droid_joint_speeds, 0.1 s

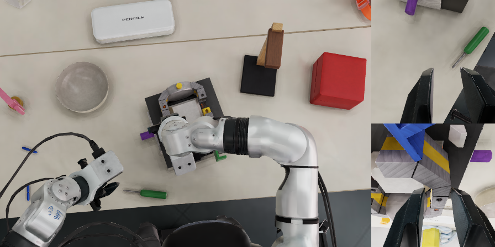R joints -109 -31 91 1 -20 -14 65, 302 30 99, 41 8 -91, -19 98 0, 26. L joints -93 113 -84 -42 -71 42 -30, 198 164 115, 23 -44 -87, -89 -46 0, 28. Camera 93 22 938, 24 -3 -97, -12 -99 0

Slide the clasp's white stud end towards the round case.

[-0.18, -0.05, -0.10, 0.00, 0.15, -0.12, 0.16, 0.69, 0.00, 0.00, 0.00, 0.00, 0.00, 0.00, 0.00, 0.66]
